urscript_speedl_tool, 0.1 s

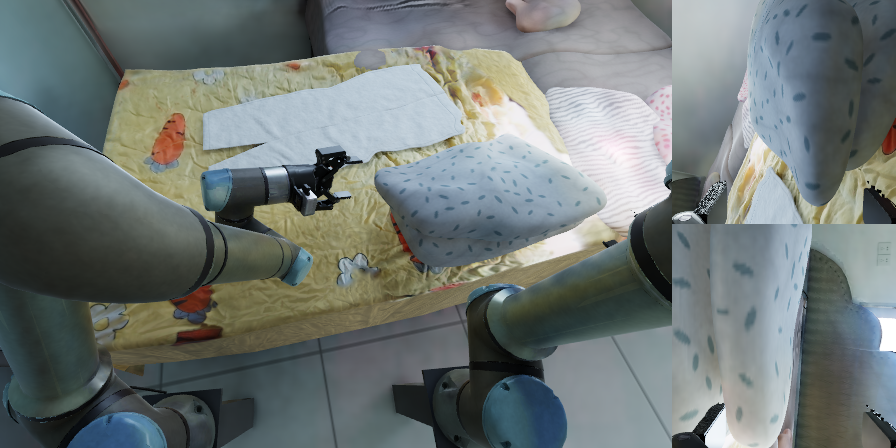R 608 537 279, -28 23 93, -10 -97 21, 87. L 64 574 416, 88 32 35, -16 90 -41, 87. Camera 751, 3 89 46, 100 -4 0

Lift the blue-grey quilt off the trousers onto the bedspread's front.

halt
